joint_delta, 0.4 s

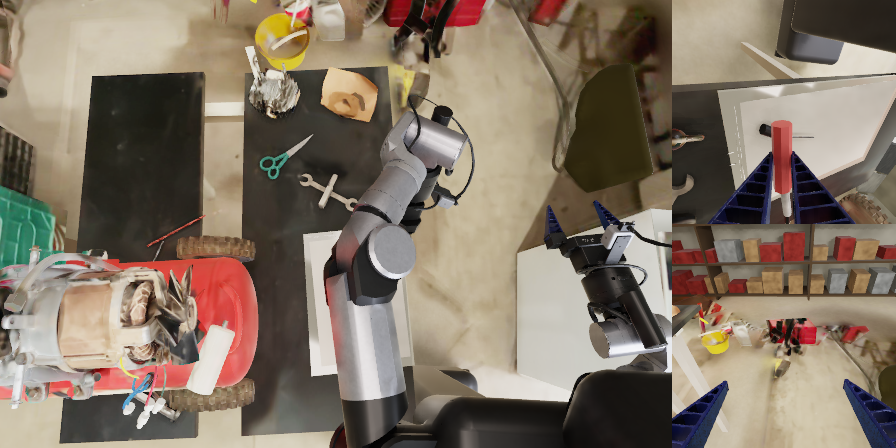R joints 10 -19 5 -135 -11 40 -81, 442 -217 139, 96 15 -25, 15 -99 -2, 103. L joints -95 33 -95 -44 117 98 139, 374 171 77, -46 6 -89, -87 -21 44, 18. Camera 195 291 1008, 21 1 -98, 4 -100 0

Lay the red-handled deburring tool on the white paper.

L485500445494551495549482
